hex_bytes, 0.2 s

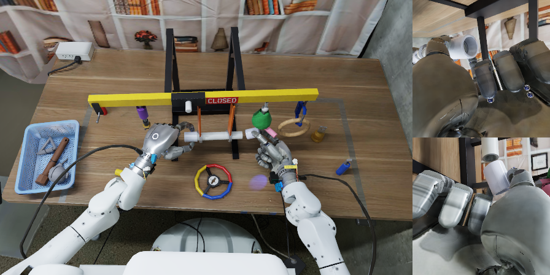R 162 853 503, -83 -14 54, -25 -77 -58, 30, tips -56 -141 236, -55 -180 235, -27 -142 137, -6 -144 132, 16 -145 128. L -47 867 496, 61 68 41, -4 -49 87, 31, tips -49 149 227, -48 191 228, -21 153 128, -1 156 123, 20 157 118. Camera 1015, 0 87 50, 100 0 0

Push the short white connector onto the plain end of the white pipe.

81582B836800800800DC9800800800800800800800800800800800800800800800800800800800800800DCE800800800800800800800800800800800800800800800
